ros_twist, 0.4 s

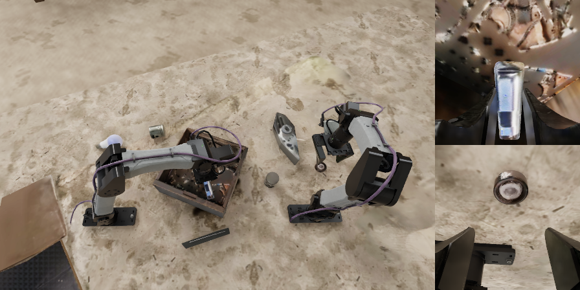R 196 -469 84, 2 2 -100, 10 -100 -2, 76. L 125 21 78, 22 6 -97, 25 -97 0, 26. Camera -157 -30 919, 46 0 -89, -1 -100 -1

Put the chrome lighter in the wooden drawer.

right_twist: {linear: {x: -0.003, y: 0.001, z: -0.102}, angular: {x: -0.01, y: 0.01, z: 0.00}}
right_gripper: {position: 0.076}
left_twist: {linear: {x: -0.011, y: 0.011, z: -0.064}, angular: {x: 0.01, y: 0.00, z: 0.00}}
left_gripper: {position: 0.000}
